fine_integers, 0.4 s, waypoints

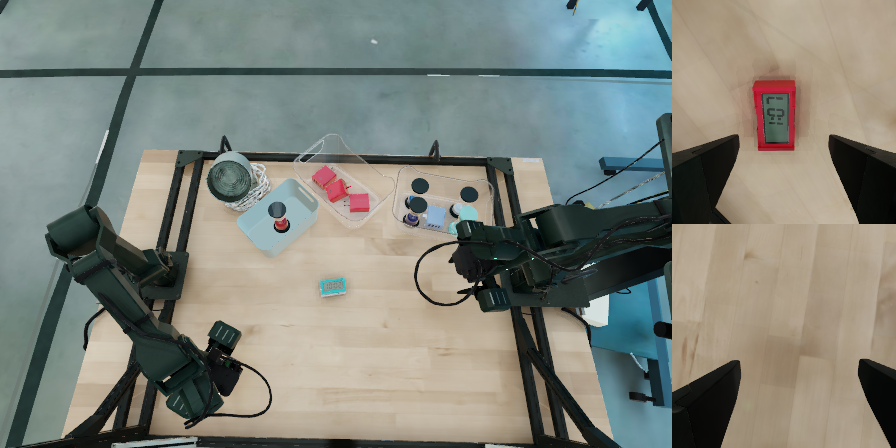R -33 -243 172, -7 41 -91, 99 16 0, 65. L -226 284 51, -4 -8 -100, 90 -43 0, 65. Camera -262 24 935, 41 0 -91, 2 -100 1
-3332,-24306,17154,-18084,-21161,-3912,6505,-22552,28425,5125,26153,16492,-1114,6549

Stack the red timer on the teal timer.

-3332,-24309,17156,-18085,-21162,-3919,6554,-22947,28828,1708,26363,16166,-1021,6602
